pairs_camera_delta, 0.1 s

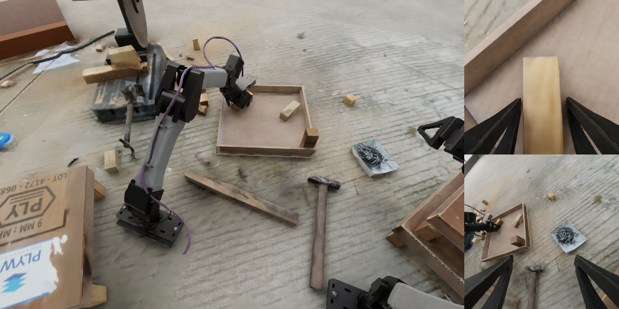R 477 -40 515, -6 -33 94, 90 39 19, 79. L 45 -234 977, 37 14 92, 73 56 -38, 56. Camera 701, 1 -57 -82

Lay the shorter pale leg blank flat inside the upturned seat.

R: position x=+0 y=+0 z=+0 grip=-1 | L: position x=-3 y=-17 z=-28 rotation rx=+0.4 ry=-0.1 rz=-0.2 grip=-1
